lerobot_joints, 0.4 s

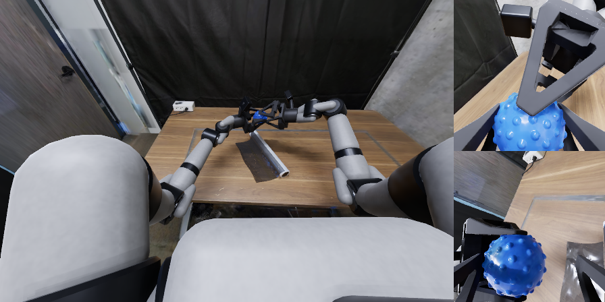R joints -19 19 7 -97 68 74 -13, 616 -110 196, 46 81 -36, 35 -54 -76, 89. L joints -16 8 -21 -86 8 -7 -51, 612 -94 201, 29 -96 1, -93 -28 -23, 54. Torso joints 697. Base. Camera 62 60 555, 69 0 -72, -1 -100 0
{"right_j1.pos": -18.9, "right_j2.pos": 18.5, "right_j3.pos": 7.0, "right_j4.pos": -96.7, "right_j5.pos": 67.9, "right_j6.pos": 73.6, "right_j7.pos": -13.3, "right_grip.pos": 99, "left_j1.pos": -15.9, "left_j2.pos": 7.9, "left_j3.pos": -20.7, "left_j4.pos": -86.4, "left_j5.pos": 8.1, "left_j6.pos": -6.7, "left_j7.pos": -51.2, "left_grip.pos": 60, "t1.pos": 696.9, "forward.pos": 0.0, "left.pos": 0.0, "turn_left.pos": 0.0}

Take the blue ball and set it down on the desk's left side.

{"right_j1.pos": -17.4, "right_j2.pos": 24.6, "right_j3.pos": 7.1, "right_j4.pos": -101.4, "right_j5.pos": 73.6, "right_j6.pos": 73.4, "right_j7.pos": -9.2, "right_grip.pos": 100, "left_j1.pos": -11.7, "left_j2.pos": 17.7, "left_j3.pos": -19.1, "left_j4.pos": -97.8, "left_j5.pos": 11.6, "left_j6.pos": 2.4, "left_j7.pos": -47.7, "left_grip.pos": 47, "t1.pos": 696.9, "forward.pos": 0.0, "left.pos": 0.0, "turn_left.pos": 0.0}
